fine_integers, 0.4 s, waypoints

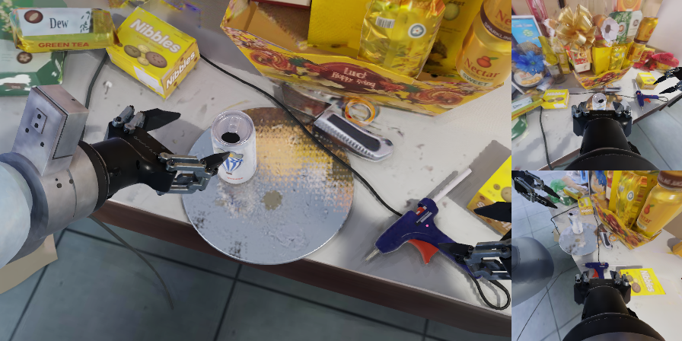R 427 -518 100, 31 48 -82, 84 -54 0, 65. L 434 -193 168, 71 -34 -62, -43 -90 0, 80. Camera 146 -347 710, 43 13 -89, 27 -96 -1
42722,-51755,10018,-24218,-13164,-7518,6518,43364,-19341,16759,25971,-5857,12611,7982

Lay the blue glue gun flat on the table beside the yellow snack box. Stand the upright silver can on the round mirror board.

done
